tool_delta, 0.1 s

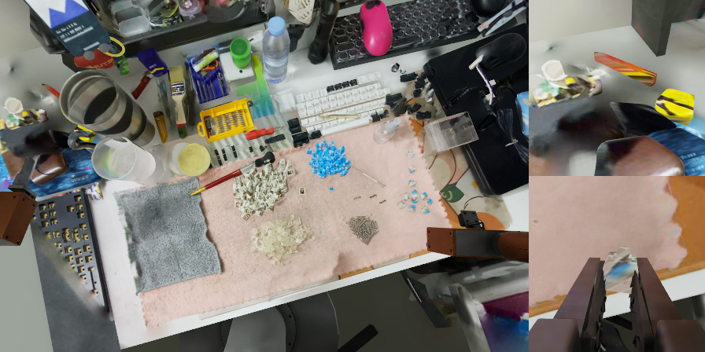R 364 657 -38, 0 100 0, 100 0 -4, 8. L -506 565 105, 1 36 93, 100 3 -2, 84. Camera 694, -2 99 14, 100 2 0

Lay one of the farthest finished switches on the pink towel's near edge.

R499500519501499497493 L503499501500500500499
